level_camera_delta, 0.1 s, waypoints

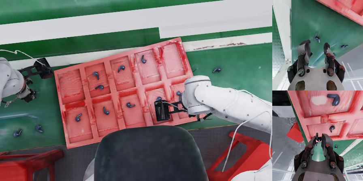R 181 1157 142, 0 100 0, -15 0 99, 19. L -389 1173 192, 1 100 -1, 54 -1 -84, 41. Camera 1221, 0 99 17, 100 0 0

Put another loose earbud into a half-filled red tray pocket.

R500506500499501500494 L500506500500500501501
